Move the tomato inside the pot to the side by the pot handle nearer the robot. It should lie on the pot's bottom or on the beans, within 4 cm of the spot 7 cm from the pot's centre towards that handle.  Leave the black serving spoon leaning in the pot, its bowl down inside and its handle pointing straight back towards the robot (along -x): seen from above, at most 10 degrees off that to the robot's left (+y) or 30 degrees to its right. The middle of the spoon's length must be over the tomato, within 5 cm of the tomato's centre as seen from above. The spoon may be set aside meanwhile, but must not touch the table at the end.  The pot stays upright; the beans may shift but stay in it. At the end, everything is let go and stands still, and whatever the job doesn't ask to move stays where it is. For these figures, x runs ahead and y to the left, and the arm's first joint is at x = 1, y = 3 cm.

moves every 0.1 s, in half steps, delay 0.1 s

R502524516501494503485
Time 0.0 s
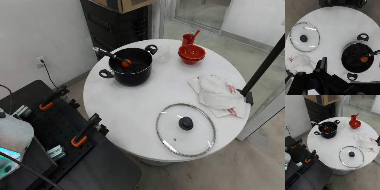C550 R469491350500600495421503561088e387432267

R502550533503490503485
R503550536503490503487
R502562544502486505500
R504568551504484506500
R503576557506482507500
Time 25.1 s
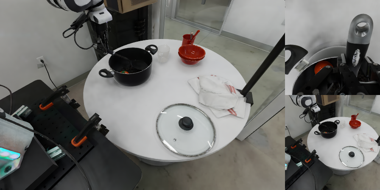C550 R445610423500600500508500600028e405461353

R501504503
R501504503
R501504503
R501504503
R501504503
R500504504
R500504504
R502502505
R502502505
R500500504
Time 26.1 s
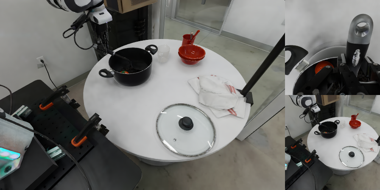C550 R445610422500600500509500600028e405462353

hold
hold
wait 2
R499500487500490500490
R499500476500480500490
R496500460500470500490
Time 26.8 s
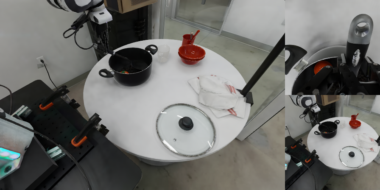C550 R445610423500600500508500600028e405462353

R496498449500462500490
R495494442502458501490
R493486441503458503490
R494480439505456504490
R496476440505456504490
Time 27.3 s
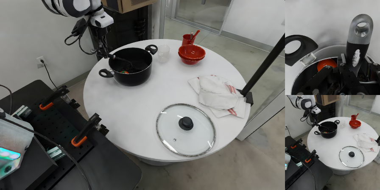C550 R445613416502600498487503599028e406461353

R500476440505456504490
R502476441505456504490
R504478441505456504490
R505478444505456504490
R509478445503456503490
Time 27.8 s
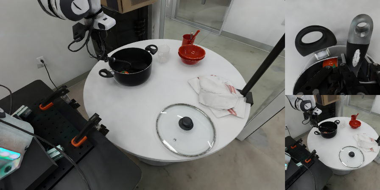C550 R447613407501600498464502593028e411457349

R510478446504456501490
R514478448506456502490
R513480449506456502490
R518480449506456502490
R521480452506454502490
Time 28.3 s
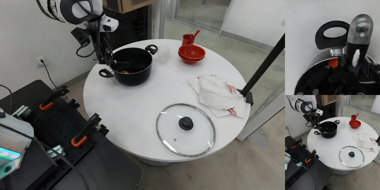C550 R450612399501600498442502582028e416454346

R523480453504454501490
R524480456504456501490
R521482459506458502490
R519482462506460502490
R515490467506466502490
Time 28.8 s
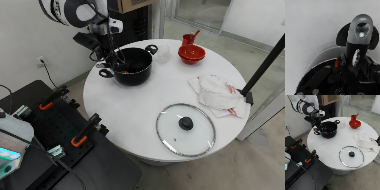C550 R455612392500600498424502565028e422453343

R511498472504472500490
R504504480504480500490
R499510487504484500490
R497514492504488500490
R498516493504490500490
